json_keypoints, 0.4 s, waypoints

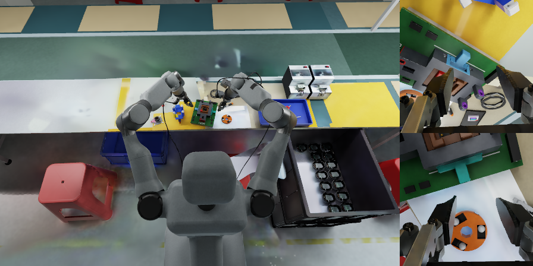R 654 -123 84, 12 23 -97, 87 -49 -1, 46. L 682 70 104, 19 -35 -92, 89 45 1, 47. Camera -160 26 1257, 47 -1 -88, -2 -100 0
{"right": {"points": [639.1, -151.1, 199.6, 624.8, -107.2, 84.0, 682.3, -139.7, 83.5]}, "left": {"points": [659.0, 111.9, 213.6, 711.5, 84.7, 103.9, 651.9, 54.4, 103.3]}}

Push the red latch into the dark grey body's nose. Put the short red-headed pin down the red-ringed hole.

{"right": {"points": [626.8, -217.5, 206.0, 632.6, -185.1, 85.9, 669.6, -240.2, 91.3]}, "left": {"points": [675.4, 261.0, 198.7, 733.4, 241.6, 90.3, 681.2, 201.2, 89.7]}}
